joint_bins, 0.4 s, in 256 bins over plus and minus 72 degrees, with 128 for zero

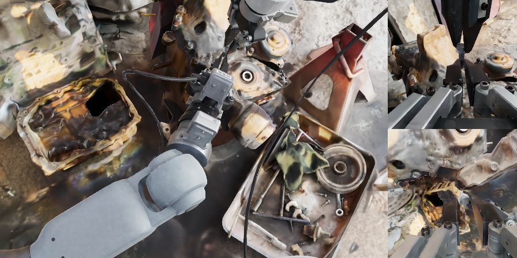R joints -97 -72 36 93 -98 -2 44, 528 -215 517, 15 22 -96, -99 2 -15, 17. L joints 19 -72 46 -106 -41 27 -39, 526 -205 493, 79 -59 -18, -61 -74 -27, 6. Camera 104 6 1195, 38 -13 -92, -33 -94 0

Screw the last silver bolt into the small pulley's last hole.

128 128 128 128 128 128 128 35 128 128 128 128 128 128 128 0
